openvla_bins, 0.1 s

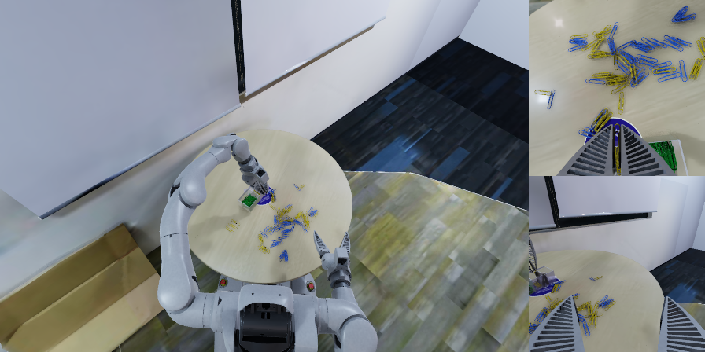R 273 239 1231, 3 -59 81, 100 4 -1, 119. L -2 75 1416, 32 60 73, -67 69 -27, 7. Camera 1317, 0 -56 -83

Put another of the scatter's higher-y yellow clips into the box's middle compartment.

128 128 128 128 128 128 253 123 122 132 129 125 122 10
